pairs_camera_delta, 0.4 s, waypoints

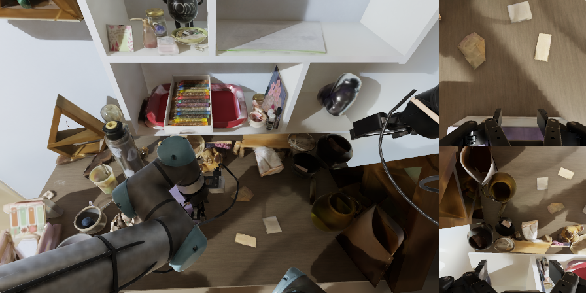R 327 -26 448, -5 19 98, -100 4 -6, 88. L -51 207 687, 15 65 74, -5 76 -65, 55. Camera 742, 2 -65 -76

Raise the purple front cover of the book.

L: position x=-2 y=+11 z=+13 rotation rx=+0.0 ry=+0.0 rz=+0.1 grip=-49
